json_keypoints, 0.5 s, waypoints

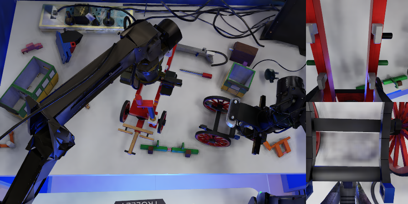R 238 -302 48, 9 33 -94, 95 -31 -2, 22. L 334 -37 126, 1 -10 -99, -34 -94 9, 64. Camera -4 10 856, 38 -7 -92, -4 -100 6
{"right": {"points": [227.7, -342.4, 160.3, 218.5, -295.7, 48.1, 258.3, -308.8, 47.3]}, "left": {"points": [332.3, -24.3, 245.5, 319.5, -76.0, 130.1, 348.0, 2.5, 122.2]}}

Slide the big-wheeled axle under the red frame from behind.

{"right": {"points": [227.8, -342.3, 160.3, 228.9, -299.1, 47.9, 247.9, -305.3, 47.5]}, "left": {"points": [332.7, -22.0, 251.6, 319.8, -47.0, 133.0, 349.5, -16.6, 131.0]}}
